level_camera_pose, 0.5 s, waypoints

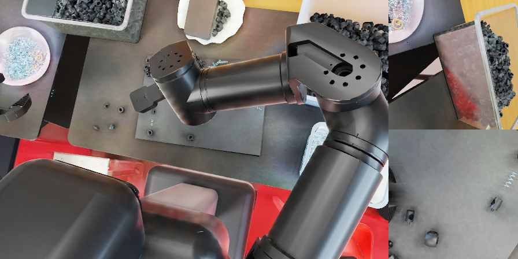R -132 828 179, 0 100 0, -41 0 91, 25. L -580 724 203, 46 57 68, 83 1 -56, 94. Camera 850, -16 98 10, 99 16 0
R467707295500600500459500591025 L355681301546557568583501444094

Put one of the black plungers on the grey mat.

R467707295500600500459500591006
